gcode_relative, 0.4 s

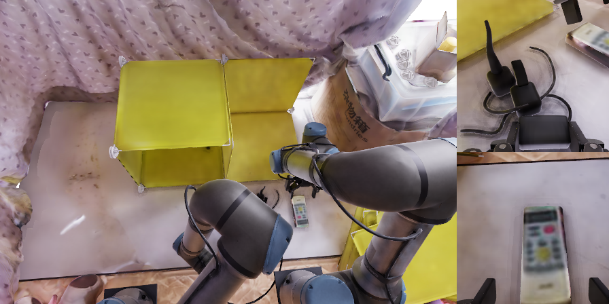R 339 -367 52, -56 3 -83, 6 100 -1, 87. L 275 -190 21, 54 -52 -66, -69 -72 0, 49. Camera 79 12 1113, 41 -9 -91, -10 -99 5

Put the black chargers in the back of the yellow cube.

T1 G91 G1 X0.0 Y0.0 Z0.0 A0.0 B0.0 C0.0 S87.6
T2 G91 G1 X0.5 Y134.0 Z69.0 A8.0 B1.5 C18.3 S8.6
